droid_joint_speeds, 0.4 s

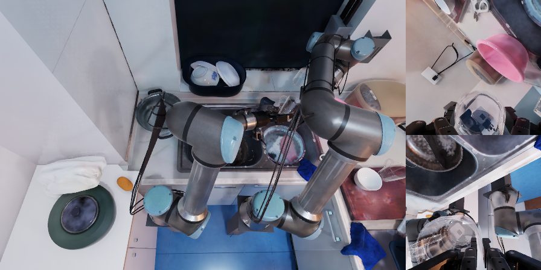R joints -109 -121 -63 -148 113 -169, 406 -383 250, -65 62 -44, -69 -72 0, 11. L joints -114 -117 -124 52 44 -36, 392 -322 222, 33 -94 -11, 66 31 -68, 68. Camera -168 42 1004, 48 1 -87, 4 -100 1

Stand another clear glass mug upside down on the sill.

[-0.03, -0.14, 0.32, -0.13, -0.07, 0.02, 0.59, 0.00, 0.01, -0.01, 0.01, 0.00, 0.00, 0.69]
